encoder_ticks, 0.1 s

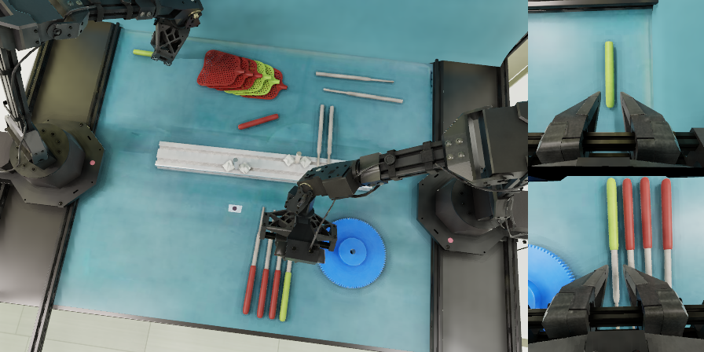R joints 7 19 26 48 50 -115, -152 -89 37, -57 6 -82, 6 100 3, 19. L joints 47 24 11 25 76 -142, 320 280 54, 7 52 -85, 100 -5 4, 20. Camera -239 -27 897, 29 2 -96, 11 -99 1
2122,2260,2341,2594,2613,737,19,2580,2320,2173,2335,2914,436,20

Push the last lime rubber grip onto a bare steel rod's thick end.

2128,2190,2351,2568,2612,837,18,2580,2320,2173,2335,2914,436,20
